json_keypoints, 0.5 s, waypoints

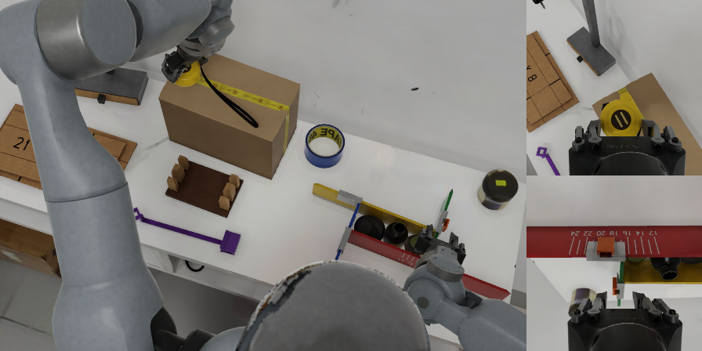R 487 -160 92, 71 -4 -71, 6 100 0, 39. L 566 416 265, 20 27 -94, 84 -54 2, 60. Camera -80 18 1300, 42 15 -90, 34 -94 0
{"right": {"points": [402.6, -154.9, 176.5, 485.4, -189.9, 91.6, 489.1, -130.5, 91.6]}, "left": {"points": [542.6, 383.2, 377.6, 599.4, 394.4, 265.2, 532.5, 437.7, 264.0]}}

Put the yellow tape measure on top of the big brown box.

{"right": {"points": [402.6, -154.9, 176.5, 485.3, -190.1, 91.5, 489.1, -130.2, 91.6]}, "left": {"points": [570.3, 323.4, 370.0, 611.8, 342.8, 257.4, 581.7, 366.8, 257.0]}}
